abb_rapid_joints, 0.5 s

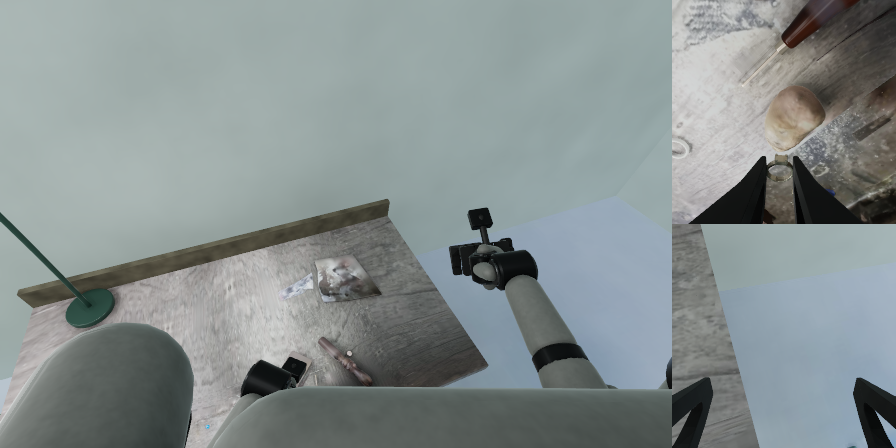R joints 6 15 -1 -96 0 41 0, 582 -278 220, 71 -13 -69, 3 -98 21, 89. L joints 32 26 -15 -114 -5 74 -9, 245 175 62, -1 -1 -100, -35 -94 1, 16. Torso joints 640. Base. Camera 65 60 848, 70 0 -71, 1 -100 1
T_ROB_R: MoveAbsJ [5.8,14.7,-0.6,-96.3,0.0,41.2,-0.1], vmax, fine, tool0;
T_ROB_R: g_MoveTo 89.3;
T_ROB_L: MoveAbsJ [31.7,26.1,-15.1,-114.1,-5.0,73.6,-8.5], vmax, fine, tool0;
T_ROB_L: g_MoveTo 16.3;
Set_torso [640.0];
Set_base [0.0,0.0,0.0];

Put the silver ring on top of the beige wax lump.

T_ROB_L: MoveAbsJ [30.4,26.0,-17.4,-111.5,-2.1,71.9,-4.7], vmax, fine, tool0;
T_ROB_L: g_MoveTo 9.9;
Set_base [-0.1,0.1,0.0];
